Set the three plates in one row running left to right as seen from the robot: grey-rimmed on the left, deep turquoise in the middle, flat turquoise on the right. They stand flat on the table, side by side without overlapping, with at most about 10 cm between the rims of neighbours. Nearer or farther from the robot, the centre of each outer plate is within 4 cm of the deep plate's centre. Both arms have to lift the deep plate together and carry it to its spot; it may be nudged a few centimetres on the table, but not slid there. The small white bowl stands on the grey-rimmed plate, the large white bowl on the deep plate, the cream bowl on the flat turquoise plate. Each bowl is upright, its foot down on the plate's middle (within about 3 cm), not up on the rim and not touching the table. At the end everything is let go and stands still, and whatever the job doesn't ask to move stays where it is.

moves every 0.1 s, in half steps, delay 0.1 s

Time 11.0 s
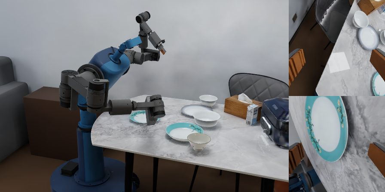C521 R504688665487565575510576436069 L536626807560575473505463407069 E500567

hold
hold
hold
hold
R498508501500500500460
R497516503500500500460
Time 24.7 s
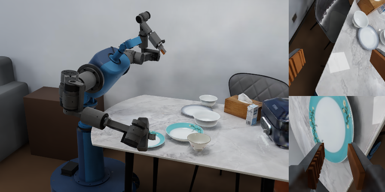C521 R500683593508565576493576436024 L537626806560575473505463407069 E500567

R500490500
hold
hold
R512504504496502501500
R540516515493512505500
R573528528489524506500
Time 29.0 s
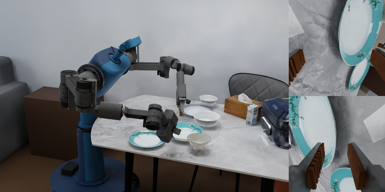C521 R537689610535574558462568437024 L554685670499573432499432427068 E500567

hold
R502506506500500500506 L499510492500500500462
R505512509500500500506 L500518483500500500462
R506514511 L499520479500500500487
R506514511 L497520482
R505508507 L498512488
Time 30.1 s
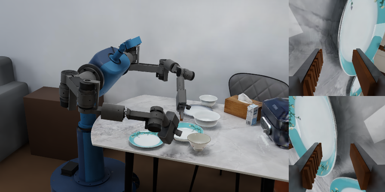C521 R540694614535574558462568437030 L553692664499573432500432427031 E500567

R503508508 L498512490
R504506505 L499508492
R503506503 L500506494
R501506504 L500508494
R501506504 L500508494
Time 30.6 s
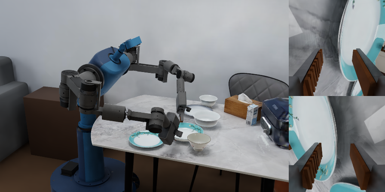C521 R540695615535574558462568437030 L553694661499573432500432427031 E500567

R501504504 L500508494
R501504504 L500506494
R503504503 L498506494
R501504504 L499504496
R501502504 L501504497
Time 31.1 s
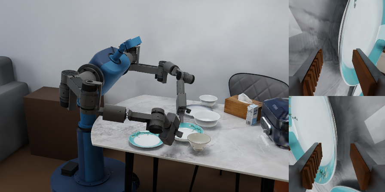C521 R541696616535574558462568437030 L553696660499573432500432427031 E500567

R501502502 L501504497
R501504502 L499504496
R503504501 L499504496
L500504496
R501502502 L500504496
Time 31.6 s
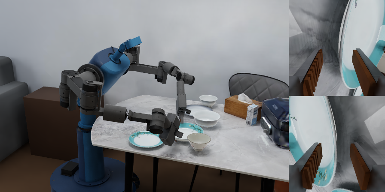C521 R541697616535574558462568437030 L553697659499573432500432427031 E500567

R501502504 L499504496
R501504502 L499504498
R501504502 L499504498
R501502502 L500504496
R501502502 L500504496
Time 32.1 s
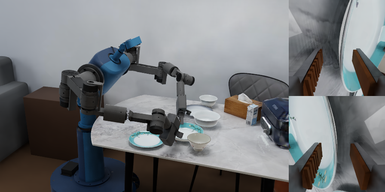C521 R541698617535574558462568437030 L553698658499573432500432427031 E500567

hold
hold
hold
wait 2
R501500502500500500470 L500500500500500500470
R501500502500500500470 L500500500500500500470
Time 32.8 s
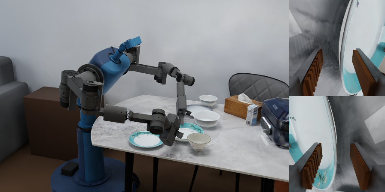C521 R542698617535574558462568437005 L553698658499573431500431427006 E500567

L498500501500500500495
hold
hold
hold
R492486512 L490486514
R482472526 L483472528
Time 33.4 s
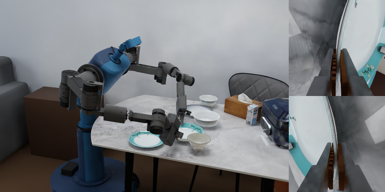C521 R541697619534574558461567437004 L552697659499573432501432427003 E500567

R477464536 L478464538
R473458542 L475458541
R476460539 L478460538
R480464533 L480464533
R487480518 L490480519
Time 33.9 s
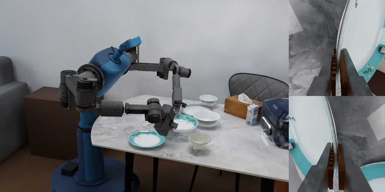C521 R535688628534574558461567437004 L546687669499573432501432427003 E500567

R497494503 L498494505
hold
hold
R493498511 L493498509
R486496520 L486496520
R485496523 L487496522
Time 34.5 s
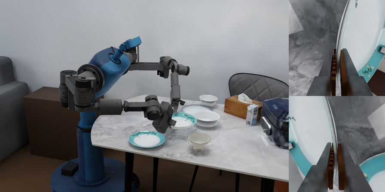C521 R533687631534574558461567437004 L544687672499573432501432427003 E500567

R485498523 L487496522
R482498521 L485498523
R484498521 L484498521
R485498523 L484498521
R485498523 L485498523
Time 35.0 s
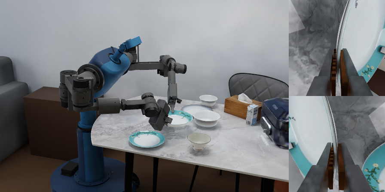C521 R529686637534574558461567438004 L540686677499573432501432427003 E500567

R485500523 L485498523
R485500523 L485500523
R483500523 L485502523
R484502521 L484502521
R484502521 L484502521
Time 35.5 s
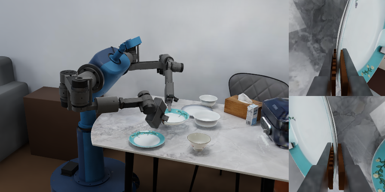C521 R524686643534574558461567437004 L536686683499573432501432427003 E500567

R485502523 L485502523
R485504523 L485502523
R484504521 L484504521
R485504523 L484506521
R485506523 L487506522
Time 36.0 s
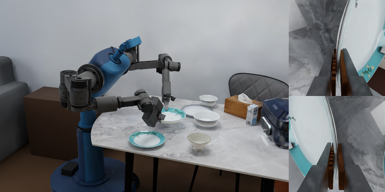C521 R520687649534574558461567437004 L532687689499573432501432427003 E500567

R484506521 L485506523
R484508521 L484506521
R487508522 L486508520
R486508520 L486510520
R487510518 L487510518
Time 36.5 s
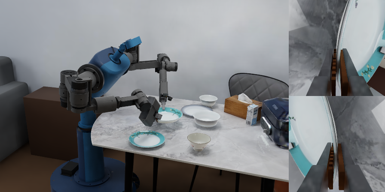C521 R516689654535574558461568437004 L528689694499573431501431427003 E500567

R490510514 L488510515
R492508512 L492508514
R492510512 L493510511
R493510509 L493510509
R495510508 L493510509
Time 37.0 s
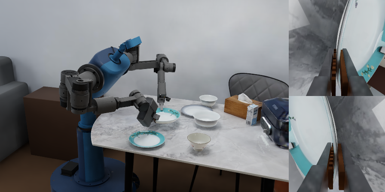C521 R514692657535574558461568437004 L526692698499573431501431427003 E500567

R496510508 L495508508
R496508506 L496508506
R496506506 L496508506
R496506506 L496506506
R497506503 L497506503
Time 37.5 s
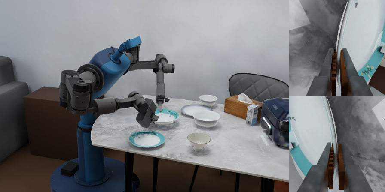C521 R513693659535574558461568437004 L525693699499573431501431427003 E500567

R498506501 L499506503
R500506500 L499506503
R501506502 L498506501
R499506503 L500506500
R498506501 L501506502
